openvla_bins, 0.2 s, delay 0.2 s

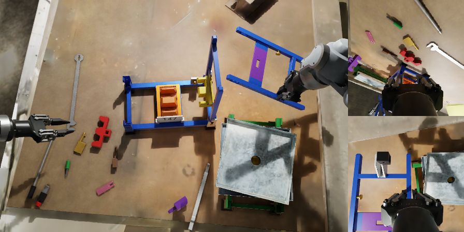R 323 -61 1024, -16 22 96, -23 94 -25, 14. L -339 36 1062, 73 -1 68, -48 -71 51, 38. Camera 1149, 0 -32 -95

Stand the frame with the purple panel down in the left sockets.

117 139 110 122 99 136 0 141 131 117 115 131 99 98
